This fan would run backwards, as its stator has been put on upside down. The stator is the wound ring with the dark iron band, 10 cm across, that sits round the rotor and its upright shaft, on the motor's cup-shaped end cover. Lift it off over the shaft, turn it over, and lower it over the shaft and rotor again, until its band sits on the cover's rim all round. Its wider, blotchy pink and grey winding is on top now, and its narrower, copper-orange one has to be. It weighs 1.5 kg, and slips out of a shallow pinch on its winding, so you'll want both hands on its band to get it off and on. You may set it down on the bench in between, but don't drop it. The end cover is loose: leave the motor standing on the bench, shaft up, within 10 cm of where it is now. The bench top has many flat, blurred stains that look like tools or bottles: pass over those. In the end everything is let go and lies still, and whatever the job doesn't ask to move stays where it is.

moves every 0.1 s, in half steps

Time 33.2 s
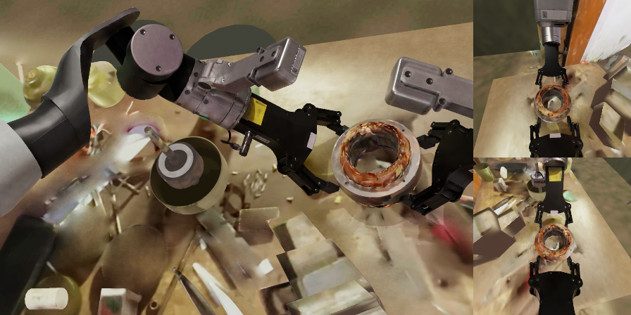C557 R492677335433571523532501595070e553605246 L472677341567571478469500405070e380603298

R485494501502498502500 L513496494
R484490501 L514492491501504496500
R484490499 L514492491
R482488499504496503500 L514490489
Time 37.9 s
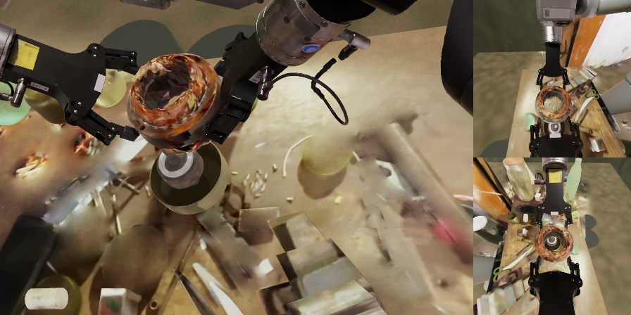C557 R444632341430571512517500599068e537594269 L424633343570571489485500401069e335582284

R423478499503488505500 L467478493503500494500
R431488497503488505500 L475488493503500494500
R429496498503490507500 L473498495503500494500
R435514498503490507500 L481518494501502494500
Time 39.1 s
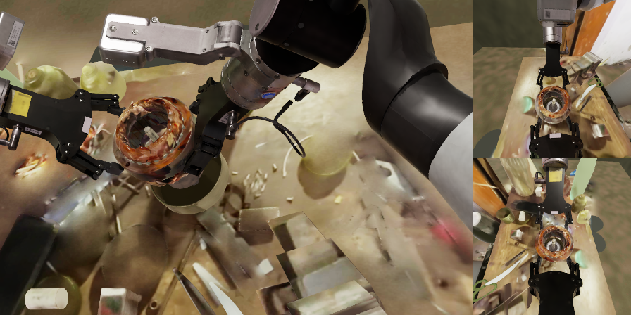C557 R431652342430571508512500599068e526602273 L411651344570571493490500401068e331587279

R476494495503494507500 L525498497503506493500e507492507
R476484495503496507500 L525486497503506494500
R478484496503496507504 L525486497501504494500
R478488496503496507500 L525488497501504494500
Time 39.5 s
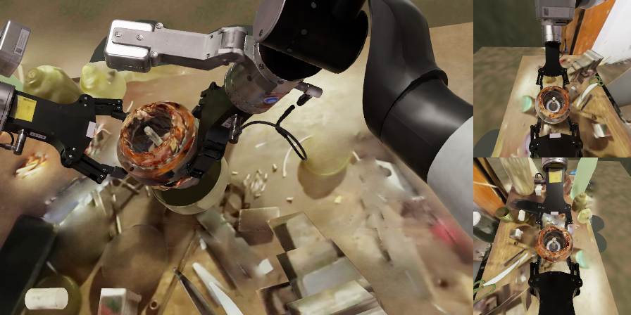C557 R431654342430571508512501599067e525604273 L411654344570571492490500401068e331587279

R478492496503496507500 L527492497503506493500
R478492496503496507500 L527494497503506493500
R476486495503494507500 L525488497502504492500
R476482495503494507500 L525484497501504494500
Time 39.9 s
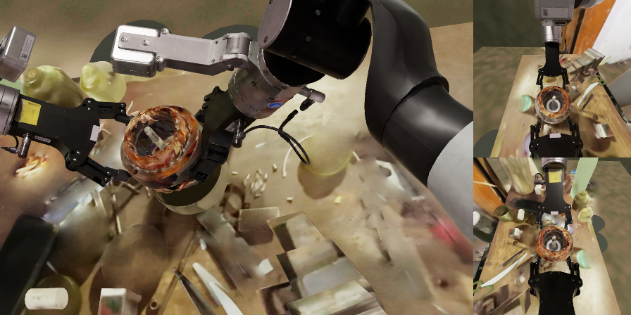C557 R431656342430571508512501599067e525605272 L411656344570571493490500401068e332587280

R476478495505496505500 L525480497503504494500
R478478496505496505500 L527480497503506493500
R479476494503494507500 L527478495502506492500
R479476494503494507500 L527478495502506492500
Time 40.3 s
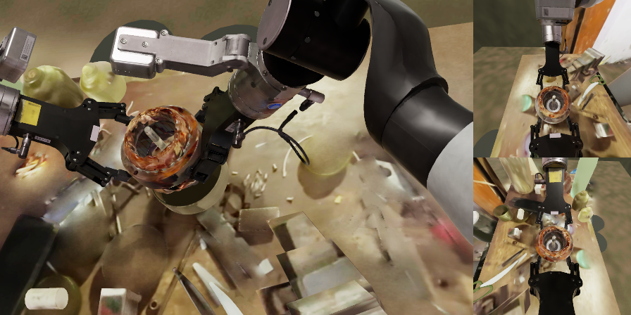C557 R431656342430571508512500599067e525605272 L411656344570571493489500401067e332587280

R478476496503496507500 L527478495501504494500
R476476495503496507500 L527478497501504494504
R476476495503496507500 L527478497503504493500
R476476495503496507500 L527478495503506493500
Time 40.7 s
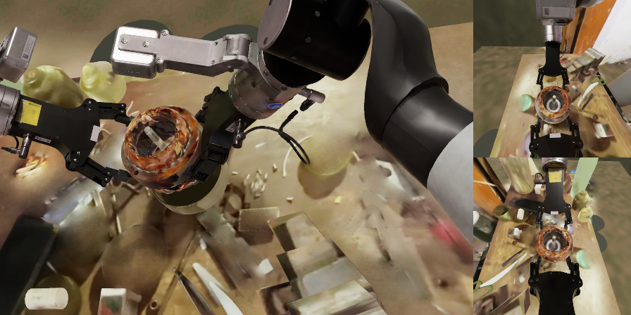C557 R431656342430571508512500599067e525605272 L411656344570571493490500401067e332587280

R476476495503494507500 L527478495503506493500
R477476493503494507500 L527478495502506492500
R477476493503496507500 L527476495502506492500
R477476493503496507500 L527476495502506492500
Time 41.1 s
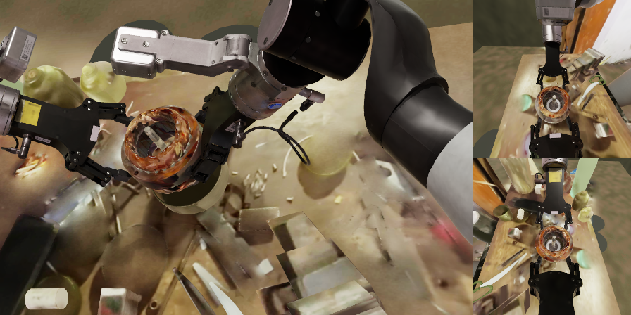C557 R431656342430571508512501599066e525605272 L410656344570571493490500401067e332587280

R478476496503496507500 L527478495503506493500
R478476496503494507500 L527478495503506493500
R478476496503494507500 L529476496503506493500
R476474495503496507500 L527478495502504492500
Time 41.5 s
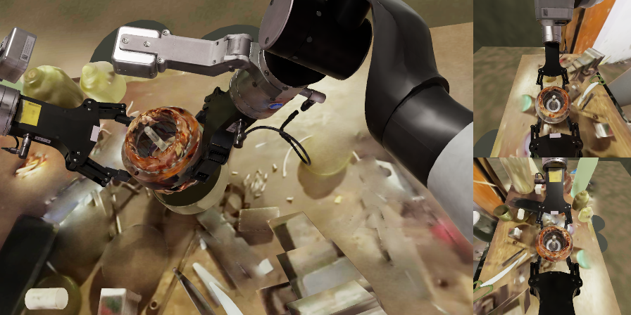C557 R431656342430571508512501599066e525605272 L411656344570571493490500401067e332587280

R476474495503496505500 L527478495502504492500
R476474495503496507500 L527478495502504492500
R476474495505494507500 L527476495502506492500
R476474495505494507500 L527476495501506494500
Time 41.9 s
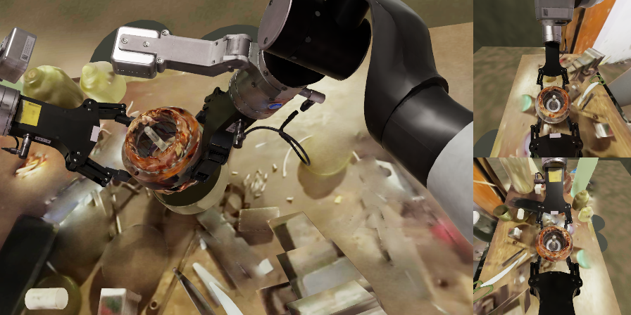C557 R431656342430571508512501599066e525605272 L410656344570571493490500401067e332587280

R479478494503494507500 L528478493501504494500
R479480492503496507500 L530480492503504493500
R479488492503496507500 L530488494503506493500
R477496491503496507500 L530496494502506492500
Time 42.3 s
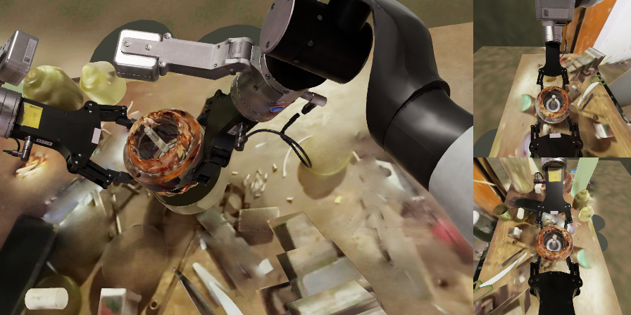C557 R432657342430571508512501599066e525606272 L411657344570571493490500400067e331588279

R477502493503494507500 L529502496502506492500
R477504493503494507504 L529506496503506493500
R476504495503496507500 L529506496503506493500
R474504495503496507500 L529506496502506492500
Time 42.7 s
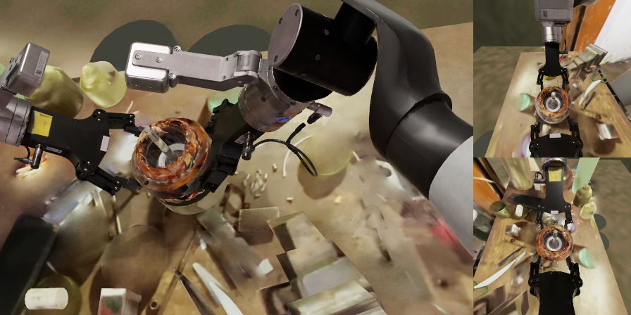C557 R432662342430571508512501599066e524607272 L411662344570571493490500401066e332590280

R474504495503494507500 L529506496501504494500
R474504495505494507500 L529506496501504494500
R474502495503496507500 L529504496502506492500
R473498495503496507500 L529502498503506493500
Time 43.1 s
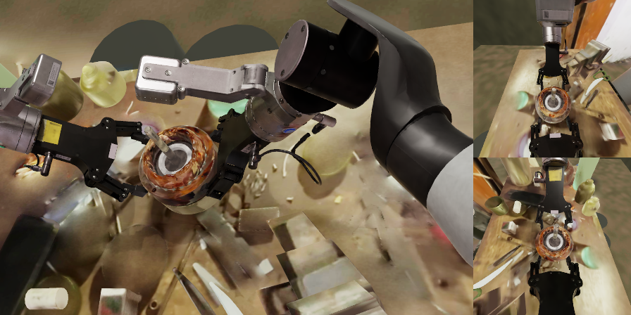C557 R432668342430571508512501599066e523609271 L411667343570571493490500401066e334591281

R474494495503496507500 L529498498503504493500
R476492495503496507500 L527496495501504494500
R474488495503494507500 L527490495501506494500
R477492493501496504500 L526494493501504494500
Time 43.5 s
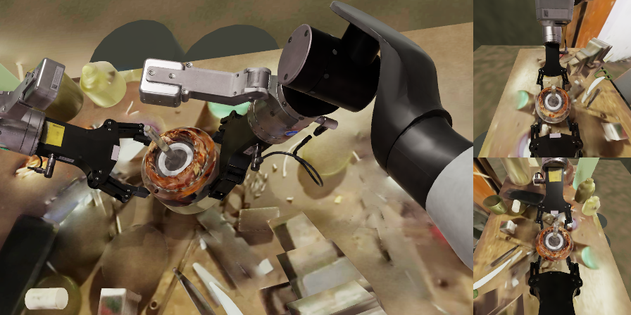C557 R432669342429570509512500599066e523610271 L411668344570571493490500401066e334592281

R480496490 L525498489501504496500
R480496490 L525498489501504496500
R482500488 L521502488499504496500
R484504489500496500500 L519504487
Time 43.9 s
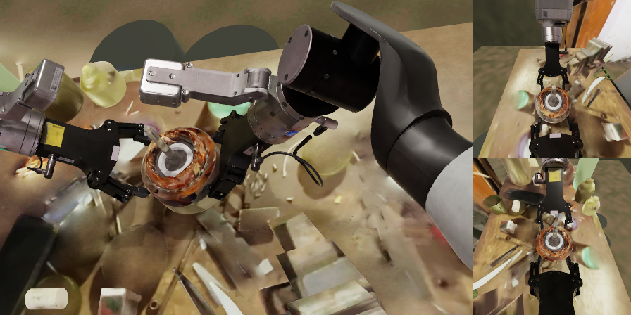C557 R432669342429570509512500599066e523610271 L411669344570571493490501401066e334592281

R484504489 L519504487
R484502489 L519504487
R484502489 L519504487
R484502489 L519504487
R484502489 L519504487
R484502489 L519504487
R484502489 L519504487
R484502489 L519504487
R484502489 L519504487
R484502489 L519504487
R484502489 L519504487
R484502489 L519504487
R484502489 L519504487
R491498494500498502514 L511500494500502500514
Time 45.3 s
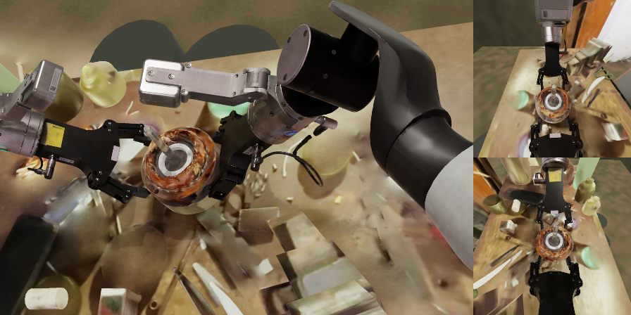C557 R432669342430570509512500599066e523610271 L411669344571570494490501401067e334592281

R498494500500500500505 L502496498500500500505
R508492500 L492494500
R520492500 L479492502
R531480498 L470478506
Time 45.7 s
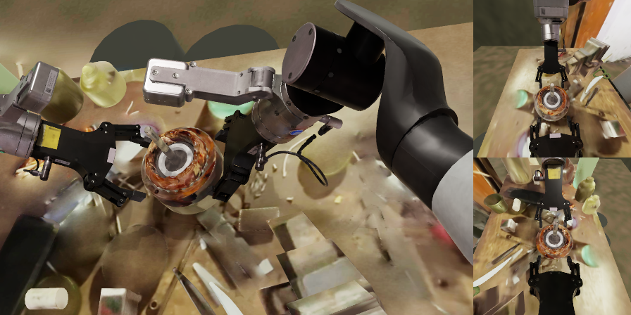C557 R434668341430571508512500599069e524609271 L409668343570571492489500401070e333592280

R531464496 L466464508
R533446498 L467448510
R533438500 L469438510
R535424501 L469422512
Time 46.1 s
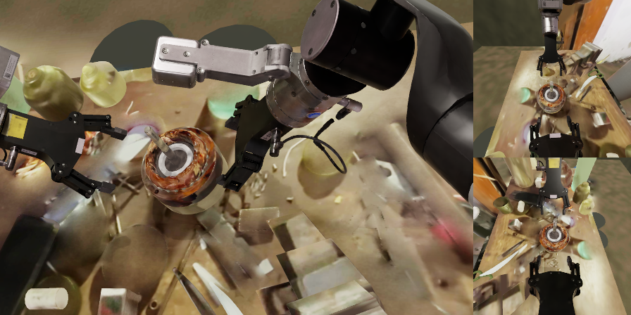C557 R440659341430571508512501599069e530605269 L402659344570571492489500401070e330588278

R535414499 L467412512
R520442500 L482440511
R507474503 L495474507
R500496498 L502494500
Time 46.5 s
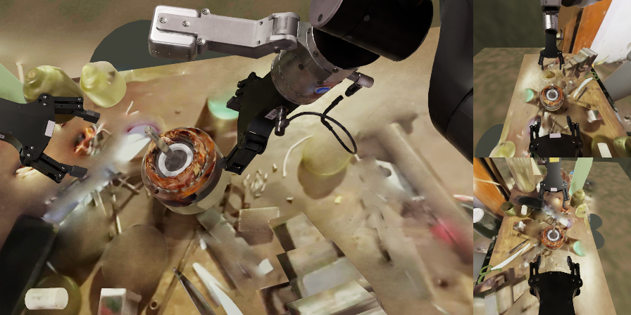C557 R444650341430571508512500599069e534602268 L399650345571571493489501401070e328585276

L500496502
L500496502
L500496502
L500496502
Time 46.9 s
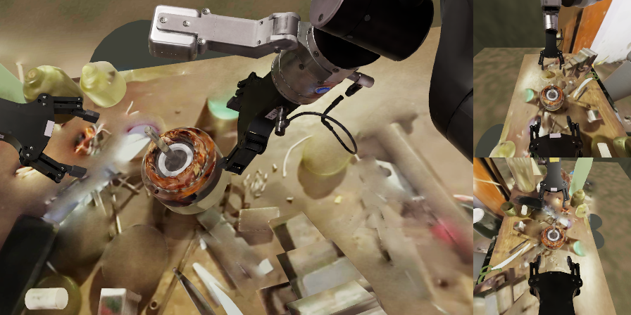C557 R444650340430570508512500599069e534602268 L398650345571570493490501401070e328585276

hold
hold
hold
hold
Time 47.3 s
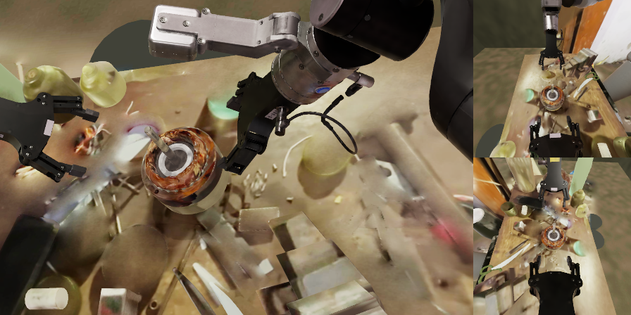C557 R444650340430570508512500599069e534601268 L398650345571570493490501401070e328585276

hold
hold
hold
hold
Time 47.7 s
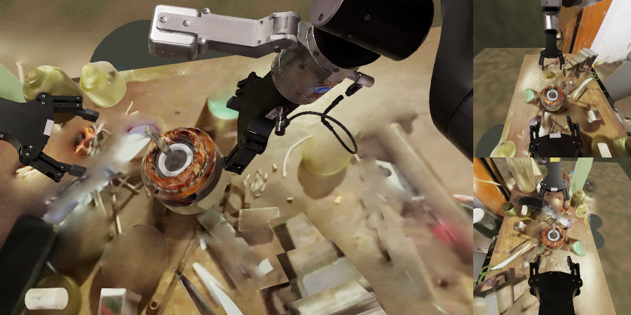C557 R444650340430570508512500599069e534601268 L398650345571570493490501401070e328585276

done
